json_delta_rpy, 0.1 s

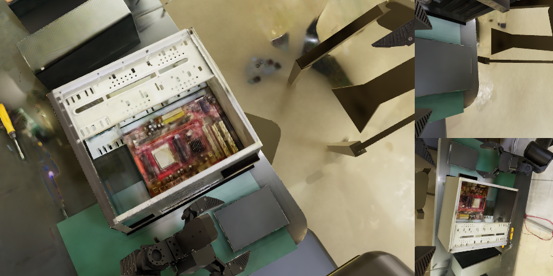R 388 -303 413, 15 61 -77, 98 2 21, 108. L 224 -40 51, -5 -74 -67, -100 6 0, 108. Camera 194 53 954, 25 -15 -96, -51 -86 0

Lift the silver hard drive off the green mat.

{"left": {"position": {"x": 0.3, "y": -9.7, "z": -7.5}, "rotation": {"roll": 0.0, "pitch": 0.1, "yaw": -0.1}}}
